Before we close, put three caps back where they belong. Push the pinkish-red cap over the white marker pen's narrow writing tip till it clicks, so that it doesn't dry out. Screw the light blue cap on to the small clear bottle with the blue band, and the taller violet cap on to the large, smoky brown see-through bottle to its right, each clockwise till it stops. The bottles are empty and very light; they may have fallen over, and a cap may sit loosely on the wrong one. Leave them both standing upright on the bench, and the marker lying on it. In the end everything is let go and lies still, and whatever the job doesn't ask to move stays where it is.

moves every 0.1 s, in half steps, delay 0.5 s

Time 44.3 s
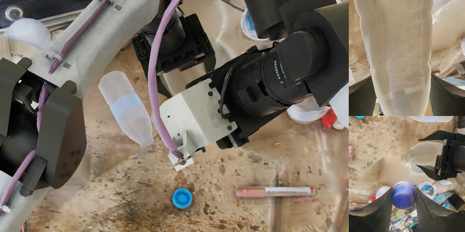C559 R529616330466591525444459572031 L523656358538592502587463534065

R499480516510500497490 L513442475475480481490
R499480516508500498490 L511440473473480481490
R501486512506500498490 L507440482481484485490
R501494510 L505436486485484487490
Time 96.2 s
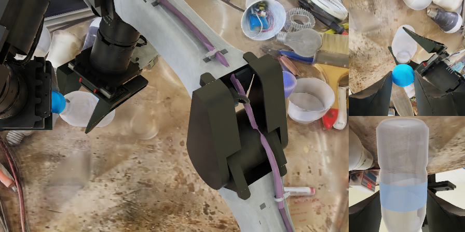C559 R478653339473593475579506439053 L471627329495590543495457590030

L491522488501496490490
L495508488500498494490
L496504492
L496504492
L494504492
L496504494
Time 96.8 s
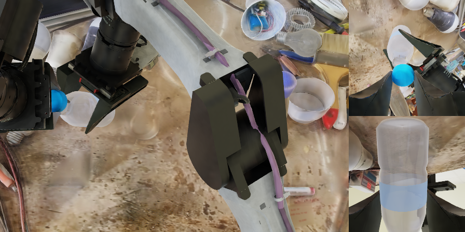C559 R478653339473593475579506439053 L471630331500588547491453588030

L496502498
hold
L502510504
L506516508
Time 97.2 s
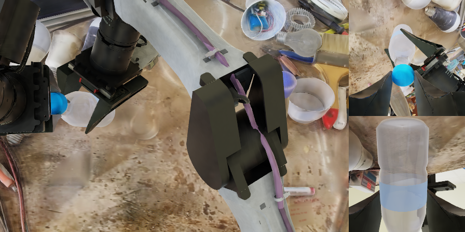C559 R478653339473593475579506439053 L471630331500588547491453588030

L507520510
L506516506
L506520506
L508524508
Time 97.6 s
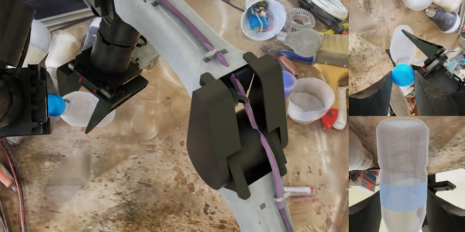C559 R478653339473593475579506439053 L470631331501588547490453588030

L510528507
L510530507494502502490
L508526506494502502490
L508522504494502502490
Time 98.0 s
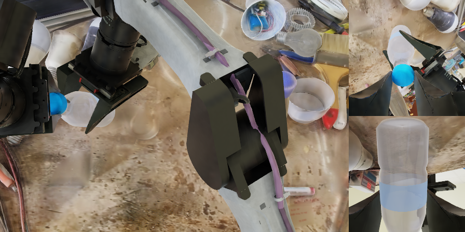C559 R478653339473593475579506439053 L471631332501587549489451587030

L508518504
L506518504
R498498498 L506516504
R498498498 L508516504
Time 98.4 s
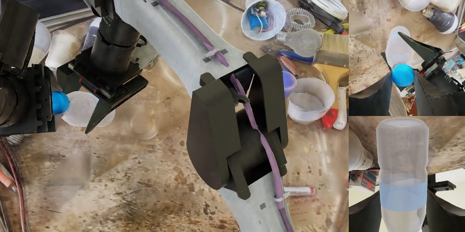C559 R478653339473593476579507439053 L471633333501587549488452587030

R498498496 L504512504
R498498496 L500506500
R498496496
R498496498
R498496498
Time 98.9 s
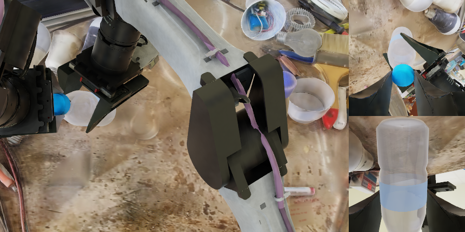C559 R478653339473593476579506439053 L472635334502588548489453587030

R498496498
R498494498
R498496500
R498496500 L500504504507512510504
R498496500 L502504508511526519500
R498496498 L502506508515538525500
R496494496 L500506504516544529500
R494494492 L498504500516546531500
R491492490 L498500496518548533500
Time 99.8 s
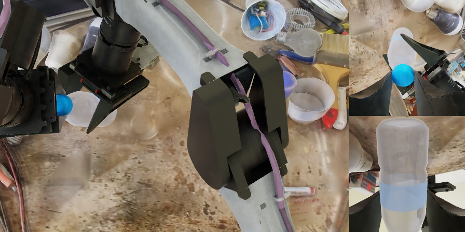C559 R478653339474594476579506439053 L472635334501588548490453588030

R491492490 L498500496518550533500
R491492490 L498498494518550533500
R491492490 L498498494518550533500
R492492492 L498498494518550533500
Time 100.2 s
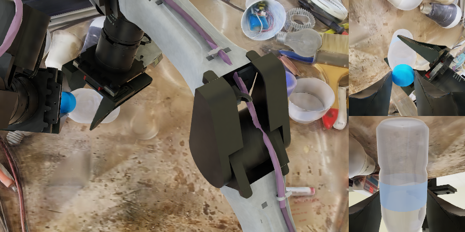C559 R479654341474594478578506438053 L473636336501584555512446583030

R494494494 L498498494518550533500
R496496496 L500498494516550531500
R496496496 L500500494516550531500
R496496498 L500500494518552531500
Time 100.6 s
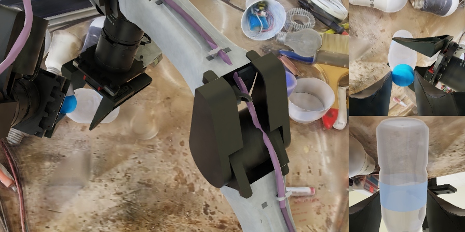C559 R479654341474594477578507438053 L473636337503578562538441571030

R496498498 L502502494518554531500
R496498498 L504502492516554531500
R496498500 L504502494516554531500
R496498500 L504502494516552531500
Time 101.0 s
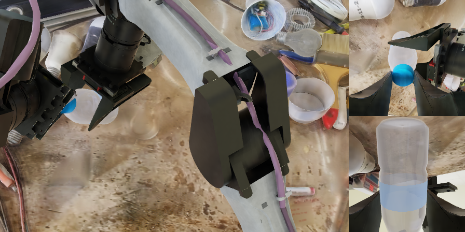C559 R479653340473593476578507437053 L473635337507572569564443552030

R496498500 L504502494516554529500
R496498500 L504502494518554529500
R496498500 L504504494518554529500
R498498500 L504502494518554531500
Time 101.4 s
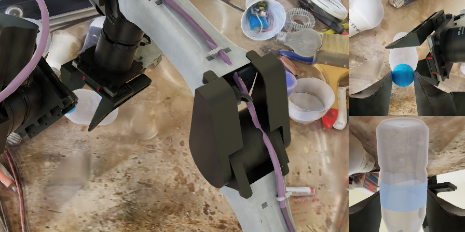C559 R479653340473593476578506437053 L474635337513567573580450532030

R496498500 L504502494518554531500
R498498500 L504504494518554531500
R498498502 L504504494520556531500
L504504494520556531500
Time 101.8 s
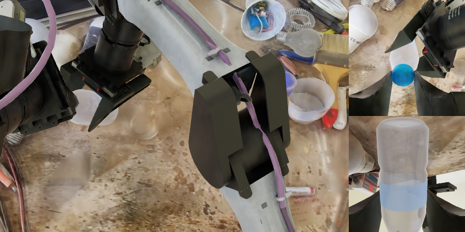C559 R479653340474593476578506438053 L474634337521563574592460508030

L506504494520556531500
L506504494520556531500
L506504494520558531500
L506504492520558531500
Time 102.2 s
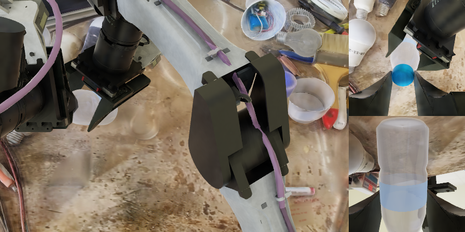C559 R479653340473593477578507438053 L475634337529561574595474484030

L506506492522560533500
L508506492522562535500
L508508492522564535504
R504502502 L508508492520562535500
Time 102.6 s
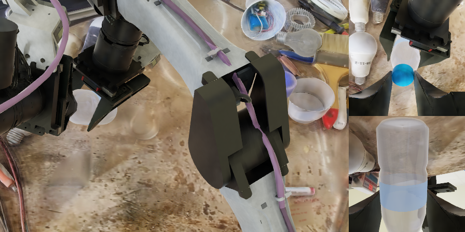C559 R478653340473593477578507438053 L475634337538559571591489461031

R504502502 L508508492520562535500
R506502504 L508506494520560533500
R506502504 L508506494522562533500
R506502504 L508506494522562533500
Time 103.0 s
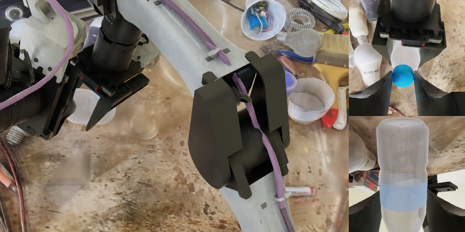C559 R478653340472593476578508438053 L476633337546558567580506441031

R506502504 L508504494522562533500
R504502504 L508504496524562533500
R504502504 L508502498524562531500
R504502504 L510502497522560529500
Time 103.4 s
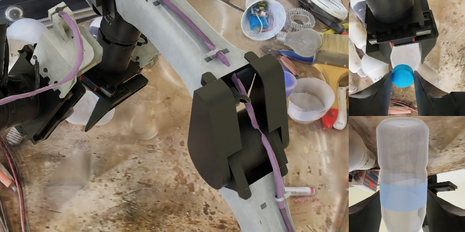C559 R478653340472593476578508438053 L476634336552560561562522425031

R502502504 L510500495524560529500
R502502504 L510500495524562529500
R502502504 L512500495524562527500
R502502504 L512496497526564527500
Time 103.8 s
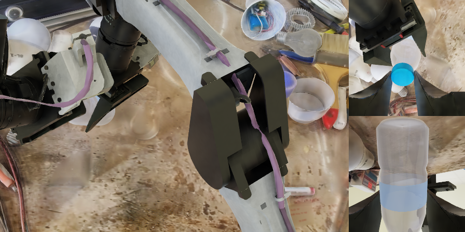C559 R478653339473593476579507439053 L476635335556565551534538414031

R502502504 L510488493519550517500
L509480489512534507500
R502502504 L509474485508522498500
R504504504 L507470482506516494500
